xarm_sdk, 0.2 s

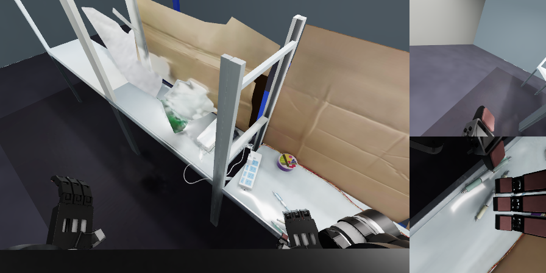R 338 -362 37, 56 62 -55, 72 -69 -5, 32, tips -22 93 160, -32 124 152, -38 144 128, -36 164 104. L 320 486 219, 56 0 -83, -53 -77 -36, 122, tips -34 -91 164, 69 -223 214, 65 -250 188, 62 -267 155. Base. Camera 111 0 956, 64 0 -77, 0 -100 0
right.set_servo_cartesian([338.1, -361.7, 37.2, -175.0, -56.2, 41.9])
right.set_gripper_position(233)
right.move_thumb(-21.7, 92.8, 159.6)
right.move_index(-32.3, 123.6, 152.3)
right.move_middle(-38.2, 144.0, 128.4)
right.move_ring(-36.1, 164.2, 103.7)
left.set_servo_cartesian([319.5, 485.5, 219.4, -156.5, -25.5, -44.9])
left.set_gripper_position(850)
left.move_thumb(-34.1, -91.1, 164.2)
left.move_index(69.5, -223.3, 214.3)
left.move_middle(64.8, -249.8, 188.5)
left.move_ring(61.7, -267.1, 155.2)
base.move(0.0, 0.0, 0.0)

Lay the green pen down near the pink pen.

right.set_servo_cartesian([339.6, -364.2, 29.7, -178.6, -55.5, 44.3])
right.set_gripper_position(229)
right.move_thumb(-21.0, 93.0, 159.5)
right.move_index(-32.2, 123.5, 152.3)
right.move_ring(-36.1, 164.3, 103.7)
left.set_servo_cartesian([319.5, 485.6, 219.4, -156.5, -25.5, -44.9])
left.move_thumb(-34.3, -91.0, 164.0)
left.move_index(68.8, -223.1, 214.2)
left.move_ring(61.8, -267.2, 155.3)
